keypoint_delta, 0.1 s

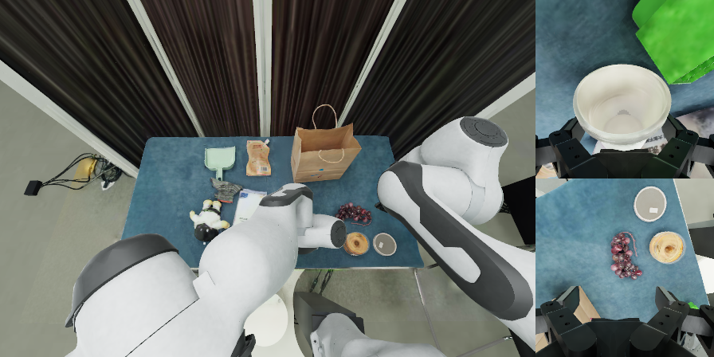R 339 616 213, -1 100 2, -39 2 -92, 85. L 34 838 175, -43 86 28, -57 -2 -82, 85. Camera 870, -1 92 39, 100 1 0

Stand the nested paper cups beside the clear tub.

R500500500498500496502500504 L500502501498500498503499505
